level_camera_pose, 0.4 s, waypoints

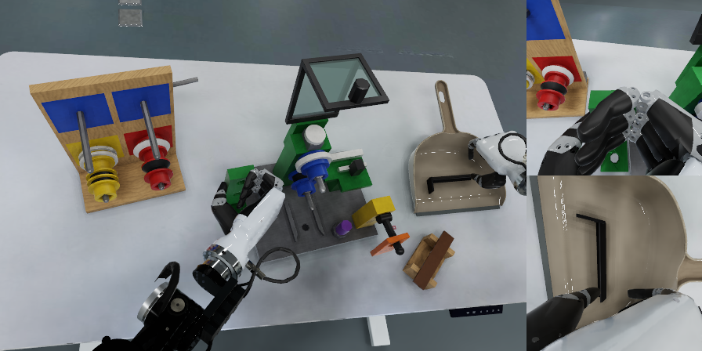R 600 695 370, -7 97 24, -16 -25 95, 31, tips -34 98 197, -38 153 215, -44 110 161, -64 116 153, -85 122 146. L 71 605 252, -22 60 77, 96 1 27, 43, tips 40 101 193, 42 177 205, 46 120 151, 68 124 144, 89 128 137. Camera 762, 16 90 40, 98 -18 0
R650674343493597524484475595031t500500500i500500500m500500500r500500500l500500500 L518651313478560577596501527043t500500500i500500500m500500500r500500500l500500500

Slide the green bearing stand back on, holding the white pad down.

R650674343493597524484475595032t500501500 L520643303478560577596500527028
